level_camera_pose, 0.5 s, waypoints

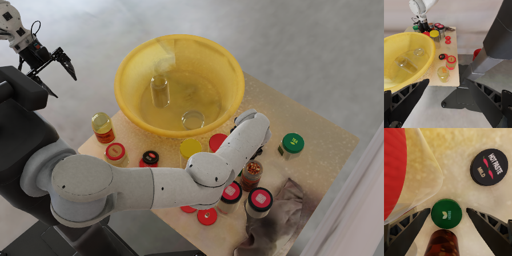R 175 1230 601, -7 100 2, 88 5 48, 81. L -410 970 755, 54 74 -39, -59 0 -81, 81. Camera 1248, 0 85 52, 100 0 0
R544808400493600502588505548081 L398743439554574461441500419081

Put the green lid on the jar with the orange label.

R544807400494600502588505548082 L398743439554574461441500419082
